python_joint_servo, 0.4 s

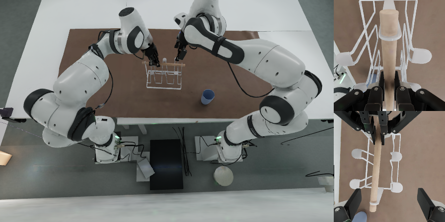R joints 22 -14 12 -114 17 112 -59, 393 -40 320, -1 31 -95, 100 1 -1, 88. L joints -2 -23 -33 -125 -33 112 -105, 368 64 264, -3 -35 -94, 100 -7 0, 15. Camera -239 26 1065, 36 -1 -93, -1 -100 1
right.servo_j([0.391, -0.240, 0.206, -1.982, 0.304, 1.948, -1.026])
right.gripper.move(0.088)
left.servo_j([-0.027, -0.407, -0.582, -2.184, -0.578, 1.960, -1.831])
left.gripper.move(0.015)

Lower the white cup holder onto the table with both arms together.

right.servo_j([0.402, -0.242, 0.201, -2.069, 0.343, 2.041, -1.090])
right.gripper.move(0.085)
left.servo_j([-0.007, -0.360, -0.631, -2.133, -0.574, 2.011, -1.944])
left.gripper.move(0.000)
